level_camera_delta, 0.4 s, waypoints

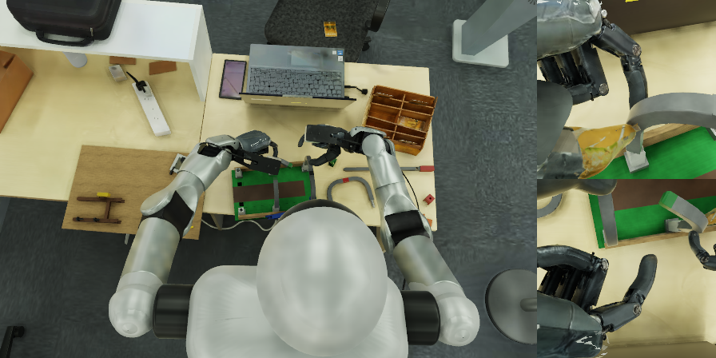R 111 1126 469, -65 63 -43, -44 16 89, 55, tips 24 100 131, 18 160 138, 2 107 74, -19 110 78, -39 109 74. L 13 1206 477, 41 86 -31, -51 -7 -86, 12, tips 56 -118 110, 55 -137 127, 28 -105 67, 7 -114 72, -12 -119 68. Camera 1323, 0 94 33, 100 0 0

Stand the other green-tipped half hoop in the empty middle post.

R500500499500499500506t500501500i500499500 L500500500501500499510t500500500i500500500
